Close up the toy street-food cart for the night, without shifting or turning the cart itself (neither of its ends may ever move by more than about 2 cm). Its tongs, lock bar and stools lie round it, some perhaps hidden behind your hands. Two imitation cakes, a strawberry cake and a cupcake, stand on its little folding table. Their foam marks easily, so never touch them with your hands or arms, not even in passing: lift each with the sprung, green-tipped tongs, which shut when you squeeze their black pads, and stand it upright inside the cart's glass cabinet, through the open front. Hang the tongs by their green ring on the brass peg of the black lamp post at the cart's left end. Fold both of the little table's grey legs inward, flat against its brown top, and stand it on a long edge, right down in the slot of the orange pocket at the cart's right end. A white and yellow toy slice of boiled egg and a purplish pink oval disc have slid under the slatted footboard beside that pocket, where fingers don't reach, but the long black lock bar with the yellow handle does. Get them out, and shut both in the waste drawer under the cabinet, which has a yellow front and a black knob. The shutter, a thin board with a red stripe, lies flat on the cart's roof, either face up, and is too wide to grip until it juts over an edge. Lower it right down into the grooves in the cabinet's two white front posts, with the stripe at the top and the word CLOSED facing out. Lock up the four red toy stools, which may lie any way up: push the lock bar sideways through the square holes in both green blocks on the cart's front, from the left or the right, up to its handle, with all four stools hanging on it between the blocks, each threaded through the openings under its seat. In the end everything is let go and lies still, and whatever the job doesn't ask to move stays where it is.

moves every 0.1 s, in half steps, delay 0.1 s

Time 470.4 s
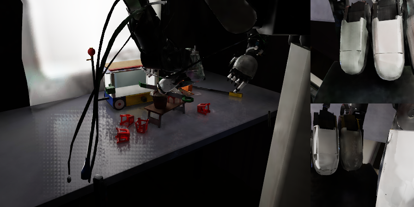C523 R590592516518598506554484583033 L511564435481595526580500560042

R492480497 L520494503
R494482495 L519492504498498499500
R492480497 L519494504
R494482495 L520494503
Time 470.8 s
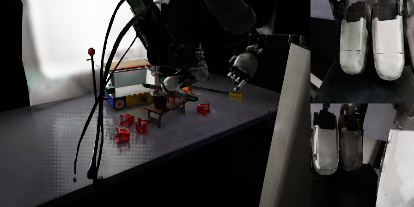C523 R590591516518598507554484583033 L513563434481595523579501561042

R492486497 L513496502
R494488495 L508496503
R494490495 L502496504
R494490495 L502496504
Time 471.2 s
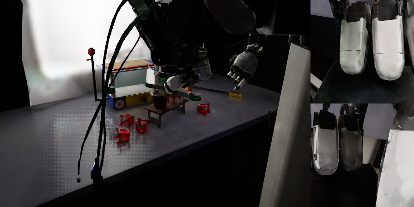C523 R590590516518598507554484583033 L515563434481596523579501561042

R494490495 L502496504
R495494496 L502498504
R496496499 L502498504
hold
